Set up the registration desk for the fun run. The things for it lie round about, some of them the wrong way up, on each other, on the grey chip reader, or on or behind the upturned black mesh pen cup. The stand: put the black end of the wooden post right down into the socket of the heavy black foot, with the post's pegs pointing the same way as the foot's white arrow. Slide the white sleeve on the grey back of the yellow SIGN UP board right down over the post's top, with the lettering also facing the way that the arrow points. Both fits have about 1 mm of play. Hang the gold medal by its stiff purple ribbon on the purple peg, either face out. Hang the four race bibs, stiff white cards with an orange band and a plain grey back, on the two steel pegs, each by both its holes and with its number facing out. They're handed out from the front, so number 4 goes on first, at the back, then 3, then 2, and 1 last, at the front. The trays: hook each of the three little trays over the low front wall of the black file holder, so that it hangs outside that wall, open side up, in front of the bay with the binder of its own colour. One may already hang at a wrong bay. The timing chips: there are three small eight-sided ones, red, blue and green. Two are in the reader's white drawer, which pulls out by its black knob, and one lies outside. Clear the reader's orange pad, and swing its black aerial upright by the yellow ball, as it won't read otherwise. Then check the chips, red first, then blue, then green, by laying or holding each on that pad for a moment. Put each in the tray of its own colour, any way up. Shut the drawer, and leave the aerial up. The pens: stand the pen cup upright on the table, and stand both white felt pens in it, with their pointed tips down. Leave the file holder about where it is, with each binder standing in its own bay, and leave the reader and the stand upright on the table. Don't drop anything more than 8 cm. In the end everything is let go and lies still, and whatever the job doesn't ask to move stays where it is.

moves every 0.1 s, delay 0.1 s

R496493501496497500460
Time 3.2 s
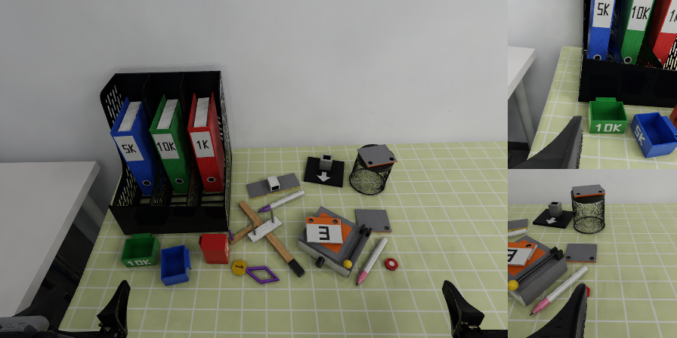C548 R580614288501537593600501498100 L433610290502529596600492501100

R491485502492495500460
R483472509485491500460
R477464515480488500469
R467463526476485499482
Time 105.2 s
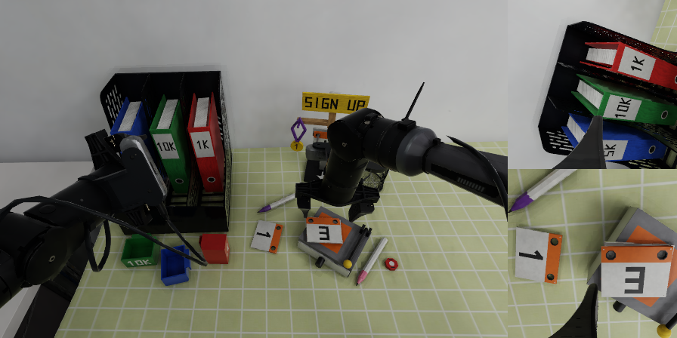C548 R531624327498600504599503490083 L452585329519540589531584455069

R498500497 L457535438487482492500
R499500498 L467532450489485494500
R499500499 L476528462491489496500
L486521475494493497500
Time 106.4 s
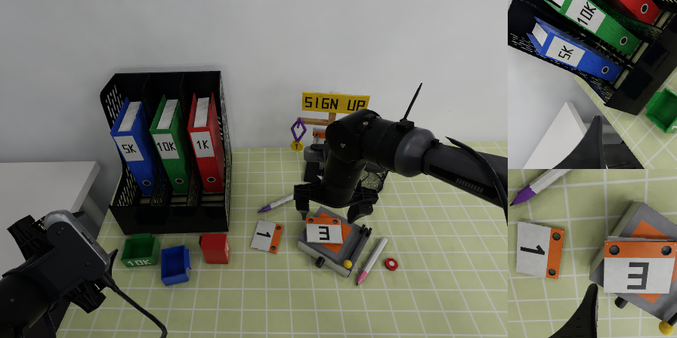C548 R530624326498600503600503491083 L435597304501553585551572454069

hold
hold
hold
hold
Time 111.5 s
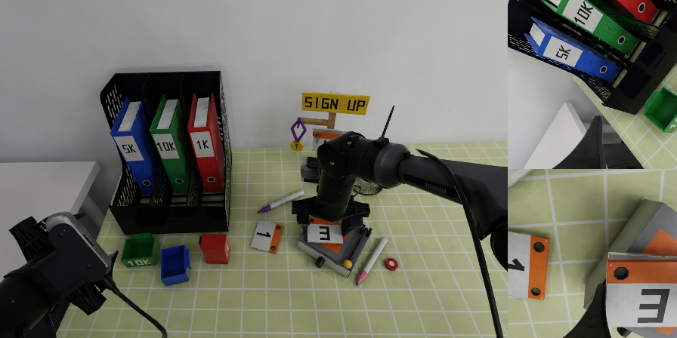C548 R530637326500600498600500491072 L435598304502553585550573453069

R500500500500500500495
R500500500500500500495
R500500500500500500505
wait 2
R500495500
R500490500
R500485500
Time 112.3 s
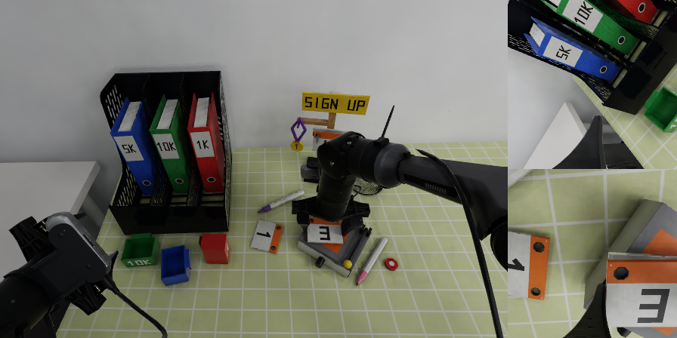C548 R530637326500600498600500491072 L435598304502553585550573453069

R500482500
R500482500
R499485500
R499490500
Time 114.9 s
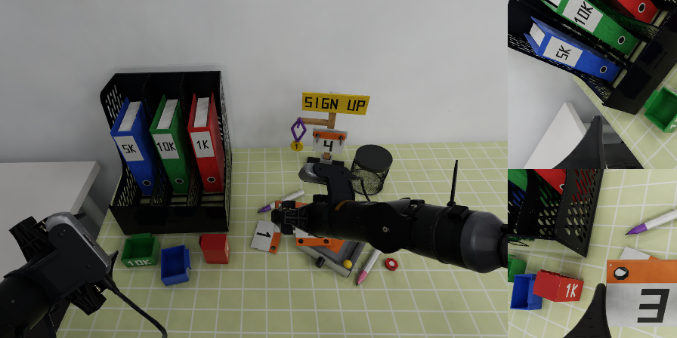C548 R512618325452569555587545520072 L435598304502553585550573453069

R522482556535523493500
R527492558531526487500
R529497558528527483500
R532499549525528479500
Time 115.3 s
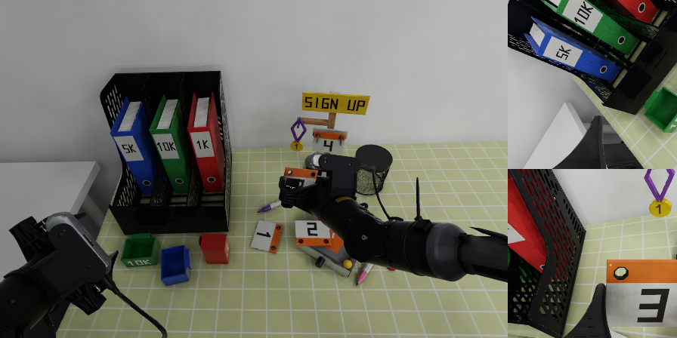C548 R518613343473545585594533512072 L435598304502553585550573453069

R535502540522529477500
R537506528517528476500
R536507520514527476500
R530507519509519482500
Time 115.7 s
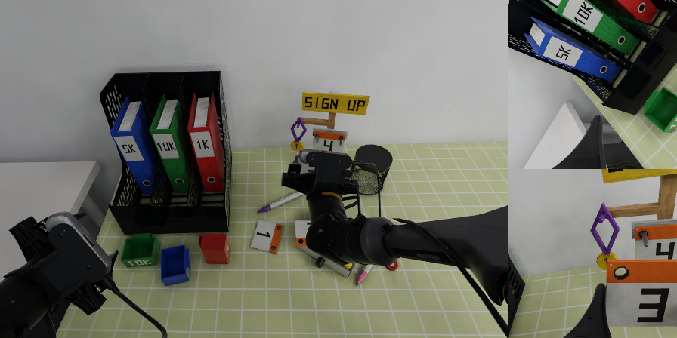C548 R528614356509527596599510488072 L435598304502553585550573453069

R523506521506513487500
R514504520504506492500
R512503518502504495500
R509502511502502496500
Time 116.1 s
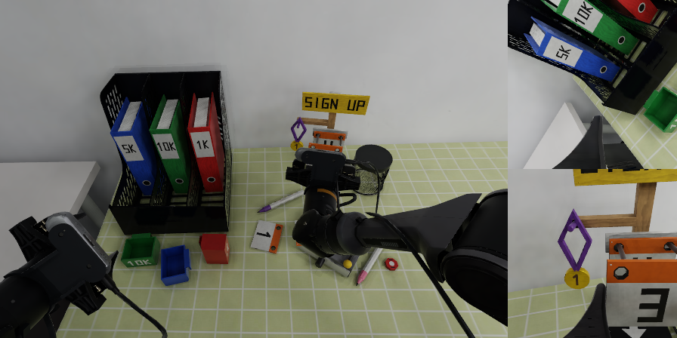C548 R534616362524520595597501476072 L435598304502553585550573453069

R505502506501501496500
R503503503501500496500
R502502502501500496500
R502502502501500497500
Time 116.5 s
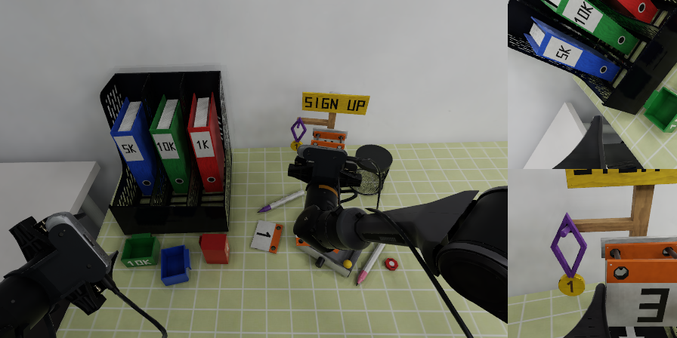C548 R535616364525519595597500475072 L435598304502553585550573453069

R503502501501500497500
R503502501
R503501501
R502501500
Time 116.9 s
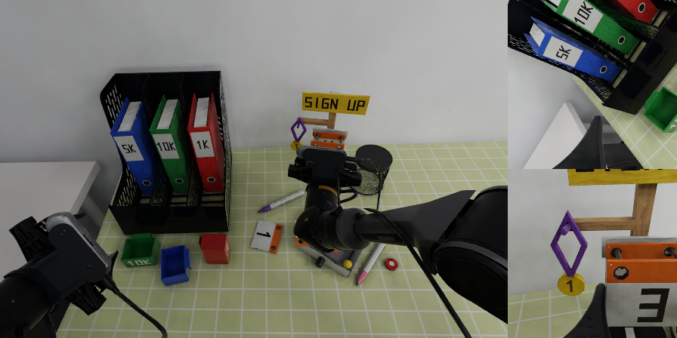C548 R535616364525518595597498475072 L435598304502553585550573453069

hold
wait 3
R501501500
R501502502500500499500
R502502503
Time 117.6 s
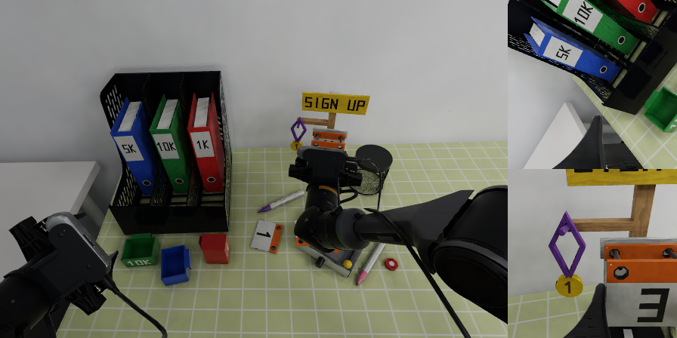C548 R535616364525517595597498475072 L435598304502553585550573453069

R502502503
R501500502
hold
hold
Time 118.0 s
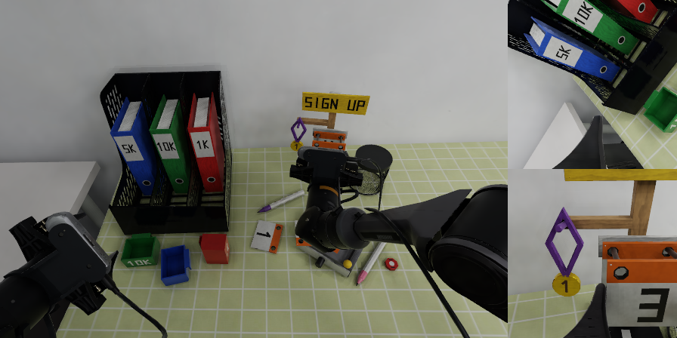C548 R536617365525517595597497475072 L435598304502553585550573453069

hold
R500499502
R500500504
R500500505
R500500506
R499499505
R499500505
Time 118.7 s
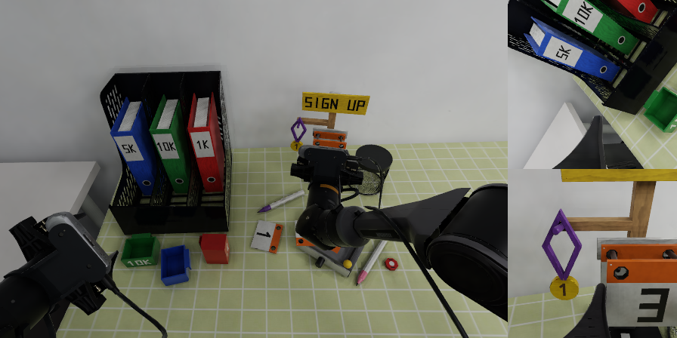C548 R537617366526517595597497474072 L435598304502553585550573453069

R499501508
R500502512
R502503516
R503503519
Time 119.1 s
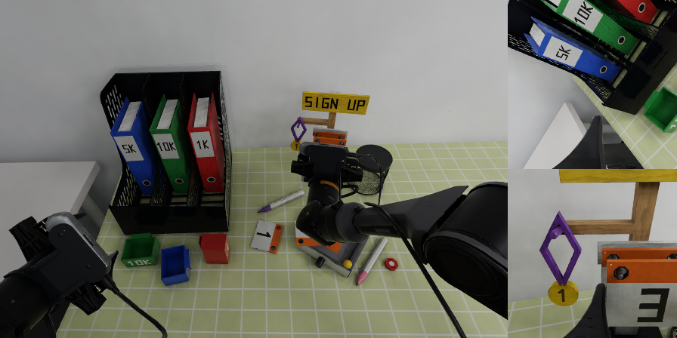C548 R537617369526517595597497474072 L435598304502553585550573453069

R502503516
R500502512
R499501507
R498501503
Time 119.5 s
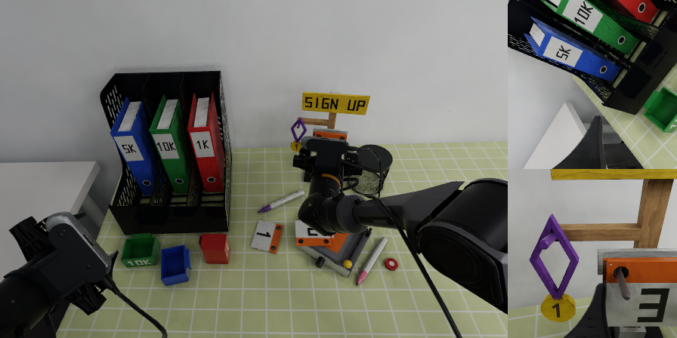C548 R539618373526517595597497474072 L435598304502553585550573453069

R498501501
R498500501
R498500501
R498500501
R498500501
hold
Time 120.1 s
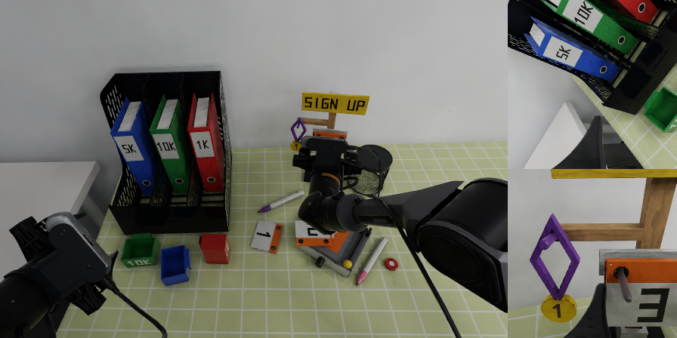C548 R539618374526517595597497475072 L435598304502553585550573453069

hold
hold
hold
R500500500500501499514
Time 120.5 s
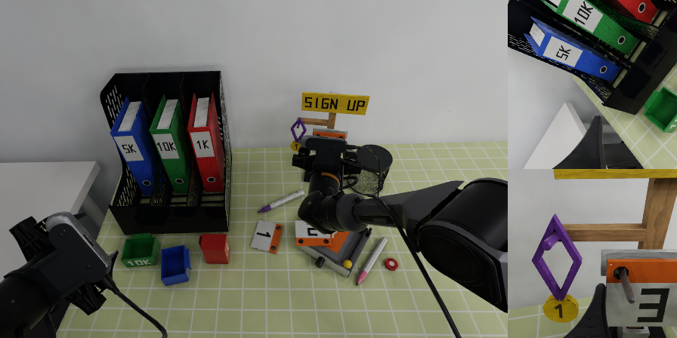C548 R538618374525517595597497475072 L435598304502553585550573453069

R500500500500501499511
R500500499500501500506
hold
hold
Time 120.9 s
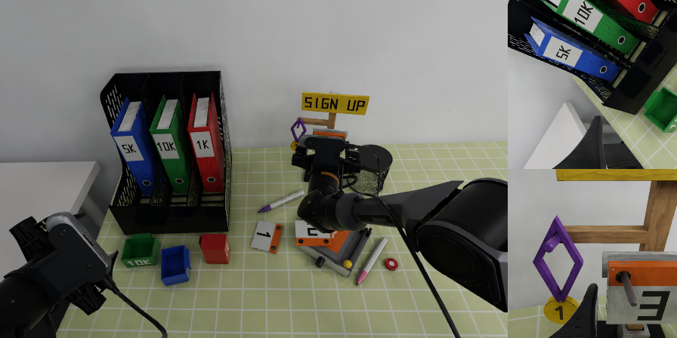C548 R538618374526517595597496475083 L435598304502553585550573453069

hold
hold
hold
hold
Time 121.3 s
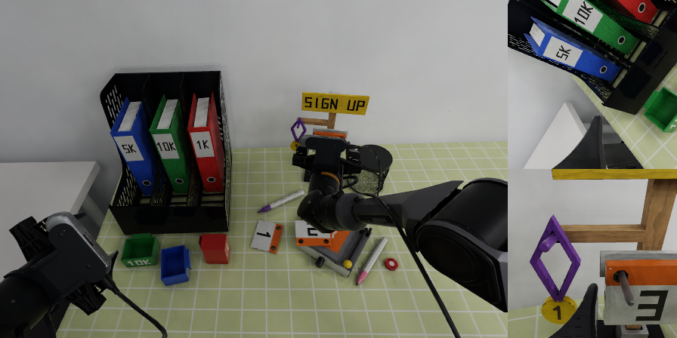C548 R539618374526517595596497474083 L435598304502553585550573453069

hold
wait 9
R496499488
R492498475
R480493466499494504500
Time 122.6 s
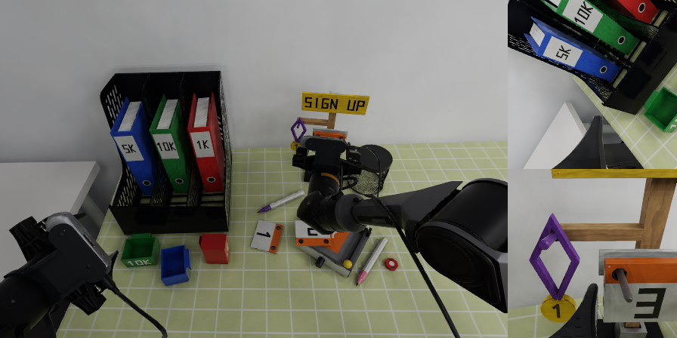C548 R538619372527517595596496474083 L435598304502553585550573453069

R471485464500488509500
R458481468497479517500
R447481471494472522500
R441485466489467524500
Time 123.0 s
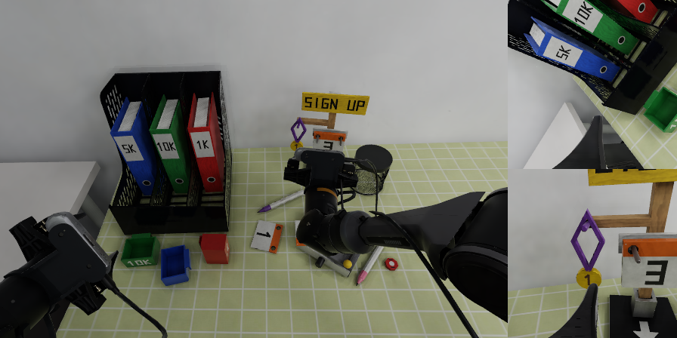C548 R529615362512521597599506487083 L435598304502553585550573453069

R440488459485465523500
R447496445479466519500
R453501435475466515500
R463512427470470508500
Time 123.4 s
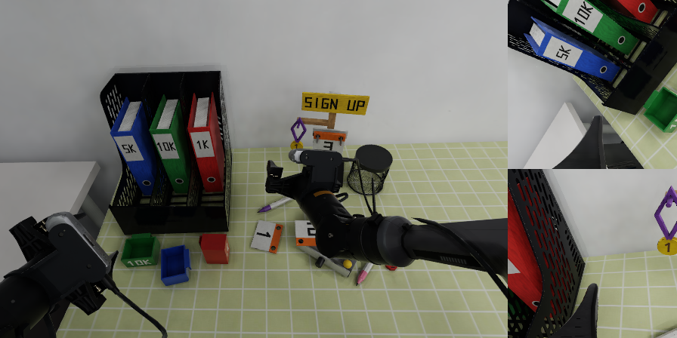C548 R511611349470535589593532519083 L435598304502553585550573453069

R471520424466473503500
R486530431465480494500
R499535439465487487500
R512533457470494481500
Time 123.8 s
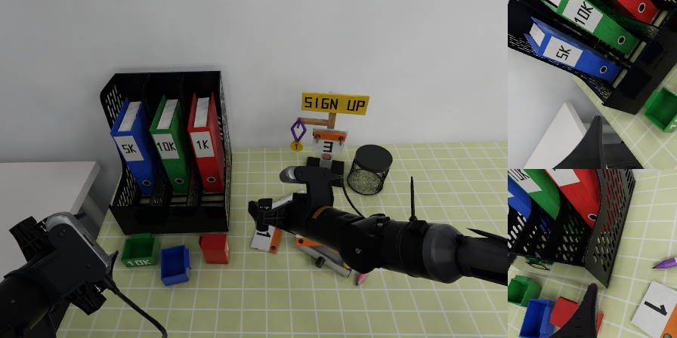C548 R502618326448561560585545529083 L435598304502553585550573453069

R516520478481501483500
R526516492485506478500
R538512504490512473500
R549511509490517469500
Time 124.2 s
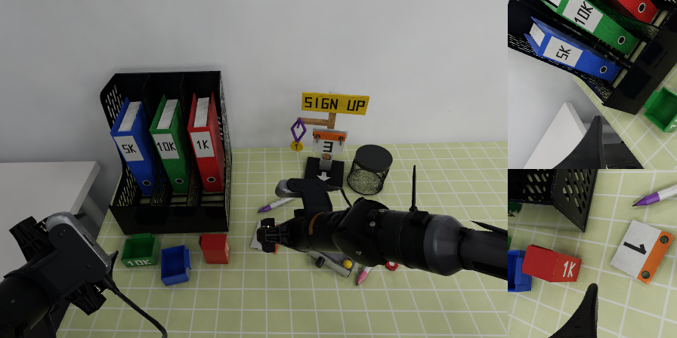C548 R507626318462583542593533519083 L435598304502553585550573453069

R547505513495518473500
R541500513499516478500
R529497510501512485500
R521496508502509490500
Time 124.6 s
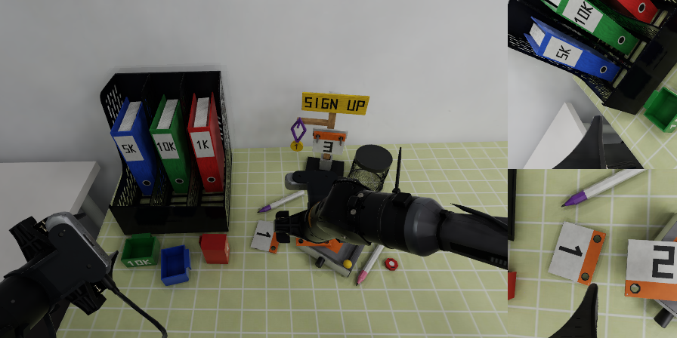C548 R520627322493591540600507501083 L435598304502553585550573453069

R513497505501505494500
R508498502501503496500
R505499501500502497500
R504499501
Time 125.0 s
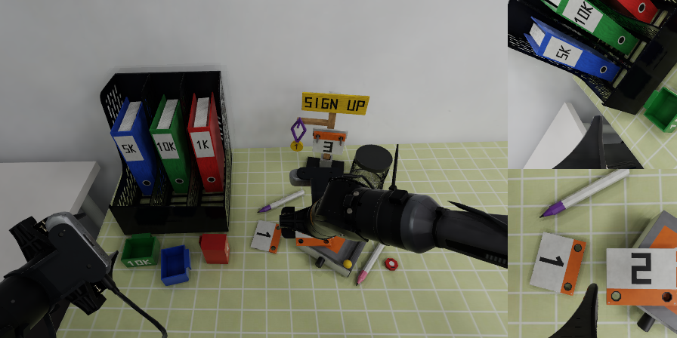C548 R523627323500591542600502496083 L435598304502553585550573453069

R504499501
R503499500
R503499500
R502499500
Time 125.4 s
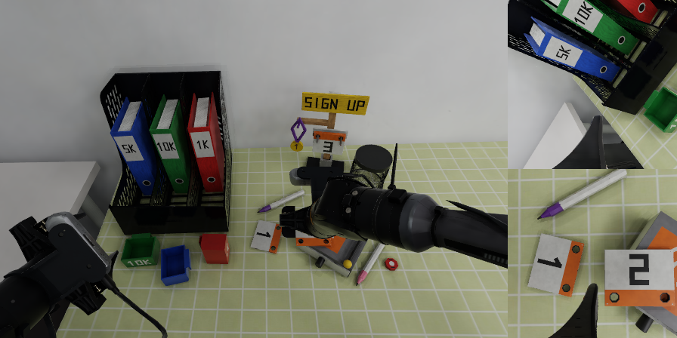C548 R524627323501591541600501495083 L435598304502553585550573453069

hold
hold
hold
hold
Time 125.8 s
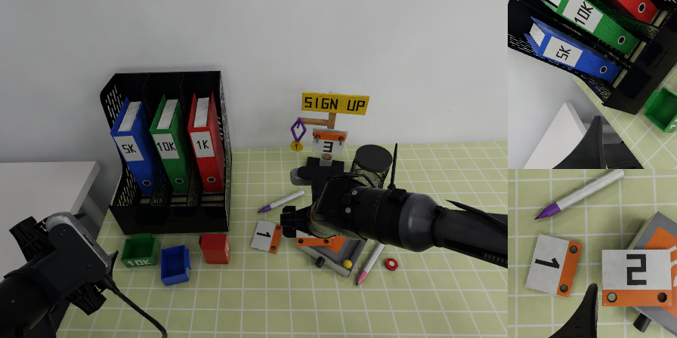C548 R524627323502591541600500494083 L435598304502553585550573453069

R500505503
R501511507
R501520511
R500526514
R501525514
R502522512
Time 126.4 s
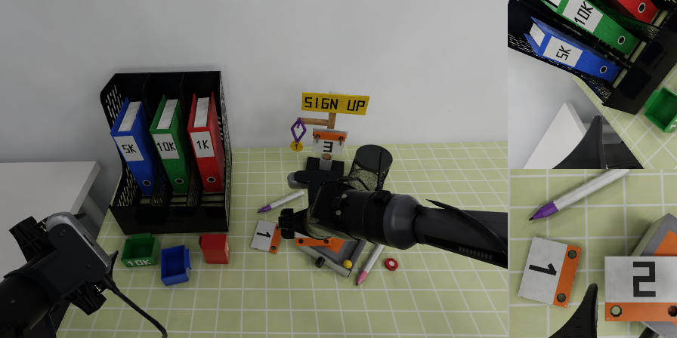C548 R524633326503591541600499495083 L435598304502553585550573453069

R503516508
R503512505
R503508503
R503506501
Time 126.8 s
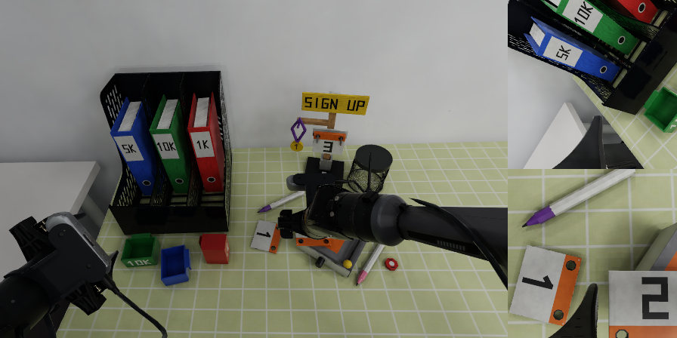C548 R523637328502591542600500495083 L435598304502553585550573453069

R504504500
R504504500
R504504500
R504503500
R503503500
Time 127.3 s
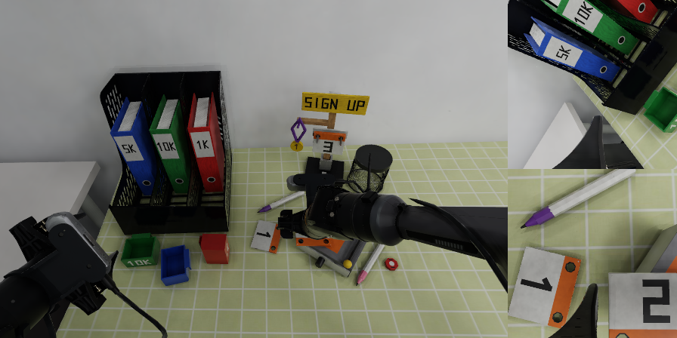C548 R524638329502591542600500495083 L435598304502553585550573453069

R502502499
R502502499
R501502499
R501502499
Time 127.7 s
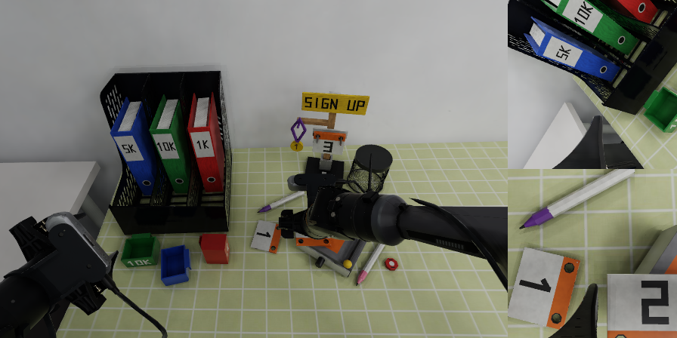C548 R524638329502591542600500495083 L435598304502553585550573453069

R501501499
R501502499
R501501499
R501501499
R501501499
hold
R501501499500500500495
R501501499500500500495
R500501499500500500491
R499501499500500500491
R498501499500500500491
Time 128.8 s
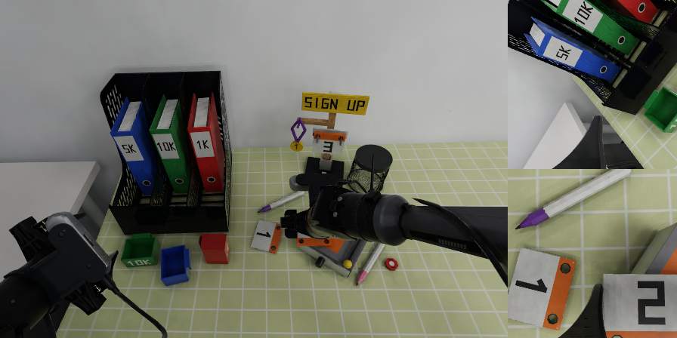C548 R525638329503591542600500495072 L435598304502553585550573453069

R496501499500500500491
R497501499500500500495
R497501499500500500495
R498501500500500500495
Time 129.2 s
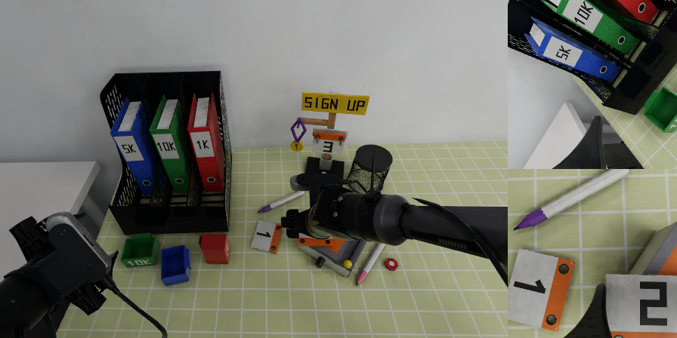C548 R525638329503591542600500494072 L435598304502553585550573453069

R498500500500500500505
hold
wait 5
R499488500
R499476501
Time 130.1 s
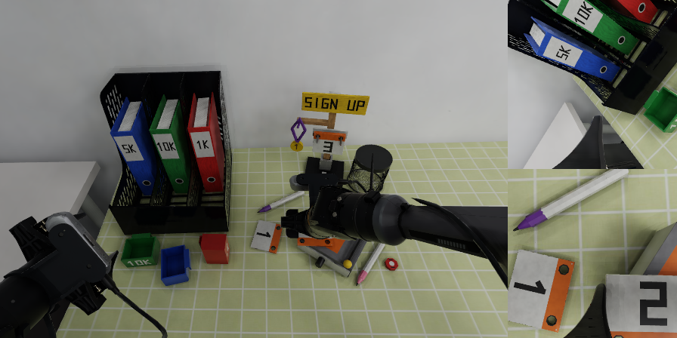C548 R525638329503591542600500494072 L435598304502553585550573453069

R503468504502492495500
R508460509505484490500
R511460514508475484500
R514464518510469480500
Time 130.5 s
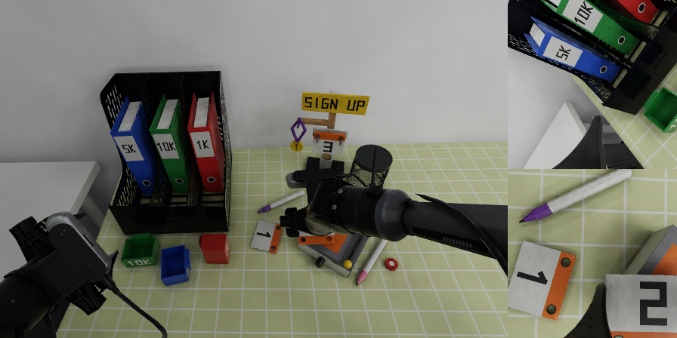C548 R525633329505591541599491506072 L435598304502553585550573453069

R515469520511466476500
R516471521511465475500
R516473520510465474500
R516474519509466473500
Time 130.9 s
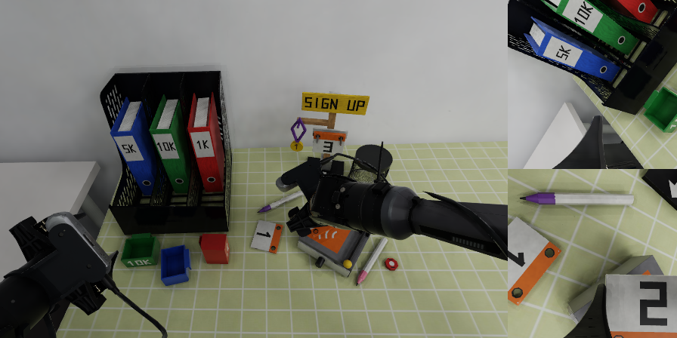C548 R528629333510586550587469537072 L435598304502553585550573453069

R516475519508467472500
R517475519508468471500
R517476519508468470500
R517477518507469469500
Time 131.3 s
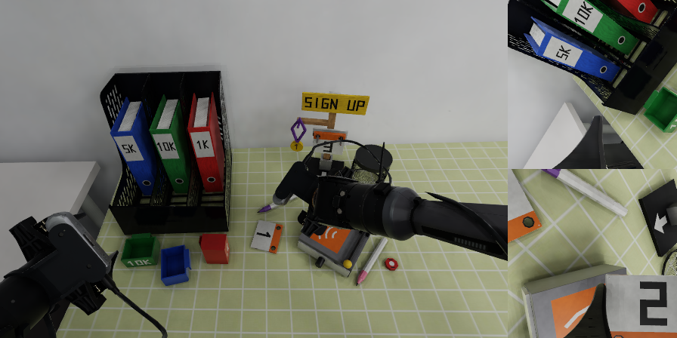C548 R531626338514580558555445563072 L435598304502553585550573453069

R515479518506470468500
R514480518505471468500
R514482518505472466500
R513484517504472465500
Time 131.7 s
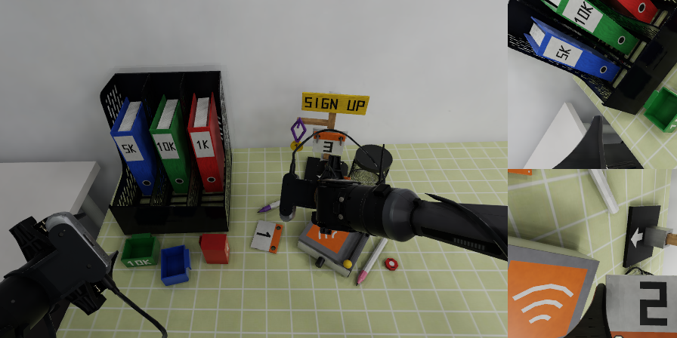C548 R533623342517573566510432572072 L435598304502553585550573453069

R513486517503473464500
R511487516503474464500
R510487517503475463500
R509487517503476463500
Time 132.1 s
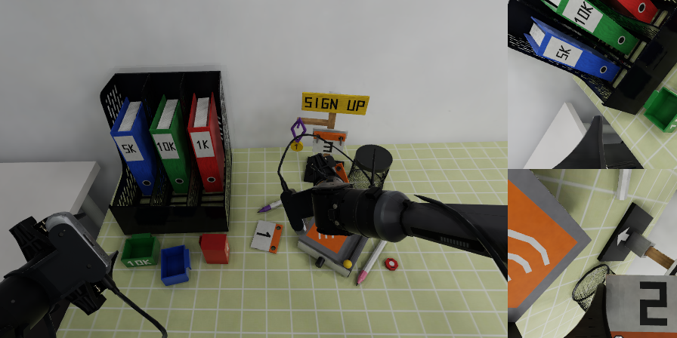C548 R535622346520566573462437568072 L435598304502553585550573453069

R508486516503476463500
R506485517503476462500
R504484517503477462500
R503484517503477462500
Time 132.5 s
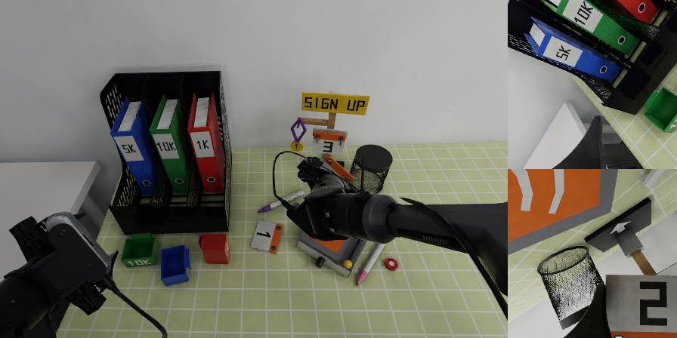C548 R536623351523558578424460552072 L435598304502553585550573453069

R502483519503479463500
R502482522503480465500
R504482526504486473500
R506483529505490481500
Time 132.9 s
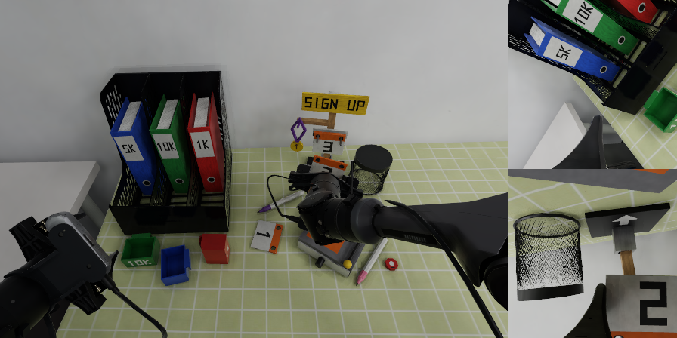C548 R535624355523551583405494530072 L435598304502553585550573453069

R510483527505496489500
R511483524504499494500
R508483517504500498500
R506482512504500499500
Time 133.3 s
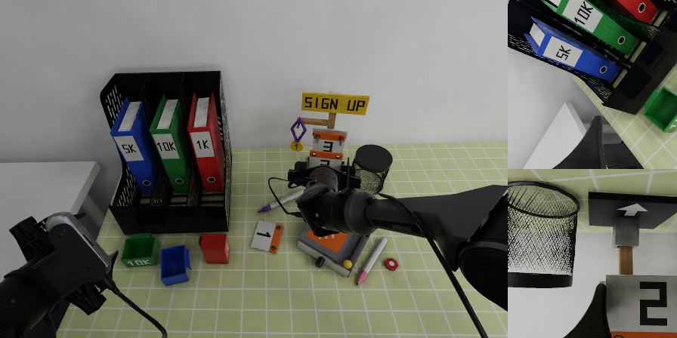C548 R536624361524547585403506524072 L435598304502553585550573453069

R505482508504500499500
R505482507504500499500
R505482507504500499500
R505482507504500499500
R505484506503500499500
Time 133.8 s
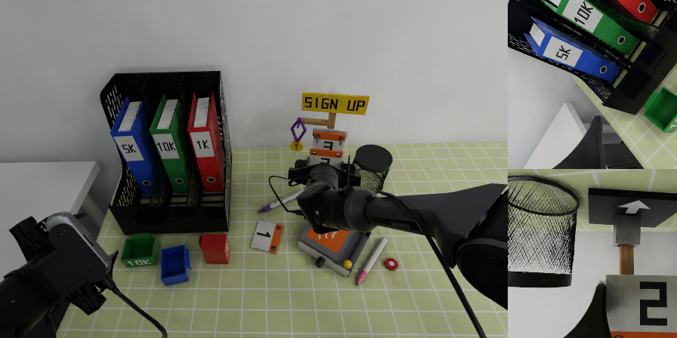C548 R536624363524547585403506523072 L435598304502553585550573453069

R504486504
R502489502
R501494501
R501497500
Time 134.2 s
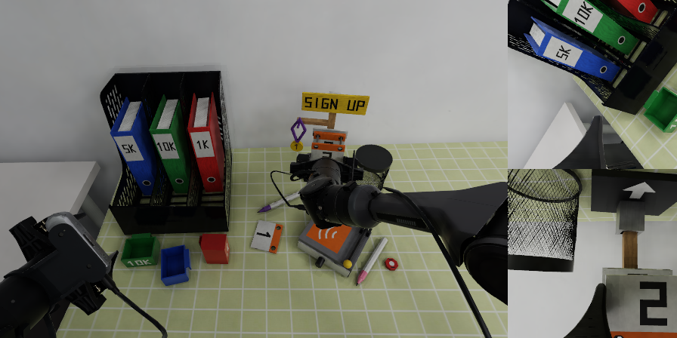C548 R537621364523545586403506523072 L435598304502553585550573453069

hold
hold
hold
hold
